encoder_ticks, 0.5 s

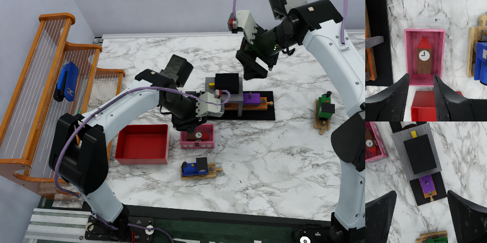R joints 23 116 125 -68 -28 -45, 414 -65 228, 22 62 -75, 96 -27 6, 77. L joints -28 98 75 -50 25 57, 299 99 94, 4 -50 -87, -100 -4 -3, 34. Camera -128 5 865, 49 14 -86, 8 -99 -12
2306,3364,3475,1275,1727,1532,77,1731,3160,2903,1478,2330,2697,34

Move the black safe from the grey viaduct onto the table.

2304,3507,3534,1289,1560,1368,76,1733,3161,2914,1452,2331,2706,33
